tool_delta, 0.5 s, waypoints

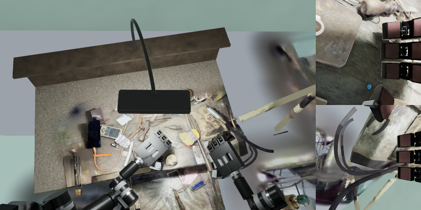R 319 1372 384, -52 80 30, 37 -11 92, 63, tips -26 91 162, -21 154 180, -26 178 157, -24 197 129. L 11 1433 415, 83 54 -13, -4 -17 -98, 24, tips -21 -99 156, -34 -121 141, -40 -142 118, -39 -159 91. Camera 1452, 0 90 43, 100 1 0

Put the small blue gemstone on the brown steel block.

R500500500500500500499t501500500i500500500m500500500r500500500 L496499504500500500499t500500500i500500500m500499501r500499500
